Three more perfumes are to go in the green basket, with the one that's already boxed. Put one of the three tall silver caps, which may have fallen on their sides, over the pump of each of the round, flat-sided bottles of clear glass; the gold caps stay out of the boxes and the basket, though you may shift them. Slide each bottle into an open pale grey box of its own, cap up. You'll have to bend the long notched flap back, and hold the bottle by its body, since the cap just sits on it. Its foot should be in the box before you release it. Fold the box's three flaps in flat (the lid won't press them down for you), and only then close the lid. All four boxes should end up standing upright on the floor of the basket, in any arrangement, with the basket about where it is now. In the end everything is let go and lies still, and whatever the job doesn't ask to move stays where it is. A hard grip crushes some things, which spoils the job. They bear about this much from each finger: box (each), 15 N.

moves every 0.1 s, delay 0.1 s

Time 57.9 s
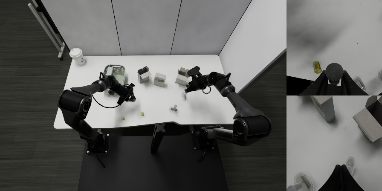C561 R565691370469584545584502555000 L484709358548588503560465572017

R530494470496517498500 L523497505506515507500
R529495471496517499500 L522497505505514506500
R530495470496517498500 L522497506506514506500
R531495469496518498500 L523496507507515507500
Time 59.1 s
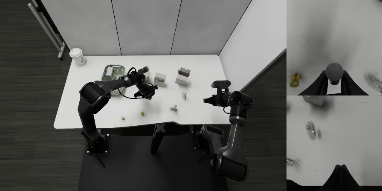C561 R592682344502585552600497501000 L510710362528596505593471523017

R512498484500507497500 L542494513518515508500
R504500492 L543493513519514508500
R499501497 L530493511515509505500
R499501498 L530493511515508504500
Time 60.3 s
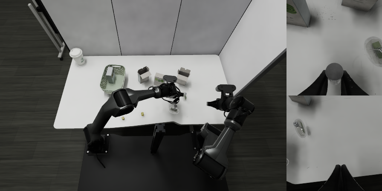C561 R596682339509585553600494493000 L544711369518588543597491477017

L534488511518504499500
L533488512517503498500
L532487512517503498500
L521488509512502498500
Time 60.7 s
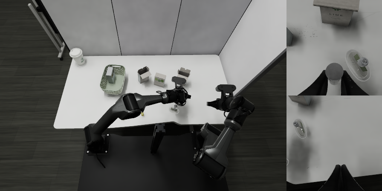C561 R596682339509584553600494493000 L555711372521580557595496469017

L517488508511501497500
L516487508510500497500
L517486508510500496500
L516487507509500497500
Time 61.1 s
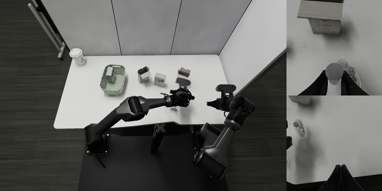C561 R596681339509584553600494493000 L561711373523573564594499466017

L513487507508500497500
L511487507507500497500
L510487506507499497500
L510487506507499497500
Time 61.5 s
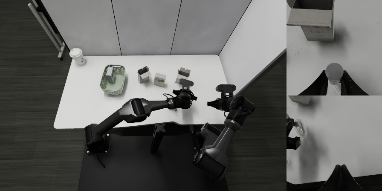C561 R596681339509585553600494493000 L565711374525569568594501465017

L509487505506500497500
L507487504505500497500
L504487504503499497500
L503487504503499497500
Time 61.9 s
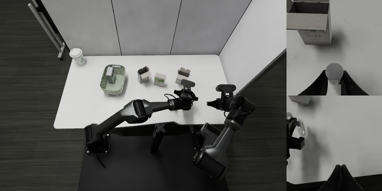C561 R596681339509585553600494493000 L567711375526566570593502464017

L503487504502499497500
L503487503502499497500
L503487503502499497500
L501489503
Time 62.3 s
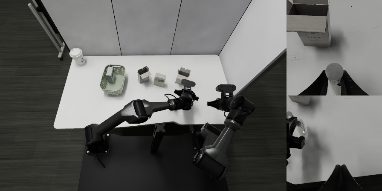C561 R596681339509585553600494493000 L568710375526565571593501464017

L500492502
L500494501
L500495501
L500495501
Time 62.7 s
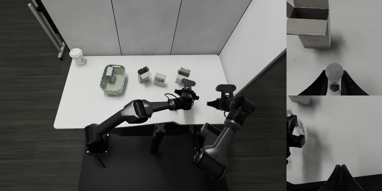C561 R596681339509585553600494493000 L568709376526565572594501465017

L500496500
L500498500
hold
hold
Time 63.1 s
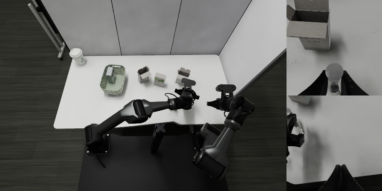C561 R596681339509585553600494493000 L568708376527564572594500465017

hold
L499504496
L497507492
L497509493
L499510496
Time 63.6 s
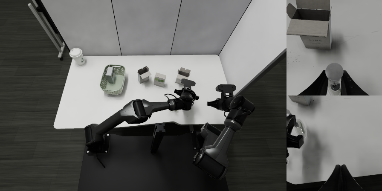C561 R596681339509585553600494493000 L567709375526564572594500466017

L500507499
L501505499
L501505499
L501505499
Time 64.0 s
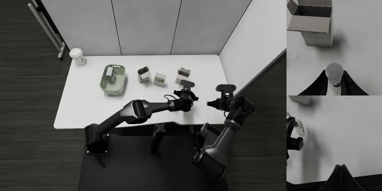C561 R596681339509585553600494493000 L567710374525564573594501467017

L501504499
L502504499
L501503499
L501503500
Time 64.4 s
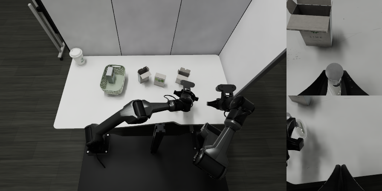C561 R596681339509585553600494493000 L567710374526564572594500466017

L500507500
L500510501
L499513501
L499516502
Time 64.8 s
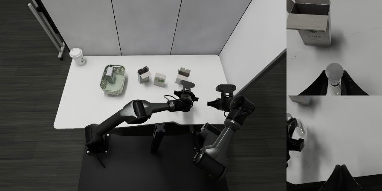C561 R596681339509585553600494493000 L567711374527564572594500465017

L498517502
L498518502
L498513503
L498509503
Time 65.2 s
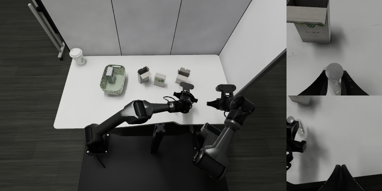C561 R596681339509585553600494493000 L567715374527564572594500465017

L498506503
L498504503
L498504503500499501520
L498504503500499501520
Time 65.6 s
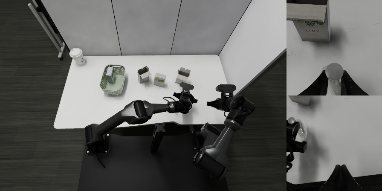C561 R596681339509585553600494493000 L567716374527564572594500465020

L498503503500499501513
L498501503
L500499502
hold
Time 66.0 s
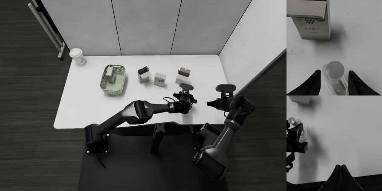C561 R596681339509585553600494493000 L567717374527564572594500465035

hold
hold
L497486495500500501507
L494472491500501501507
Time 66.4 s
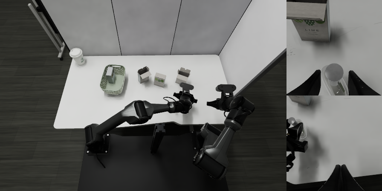C561 R596681339509585553600494493000 L567717374527564572594500465036

L493468490
L486466497498504502500
L479469505496508504500
L473471512494510505500
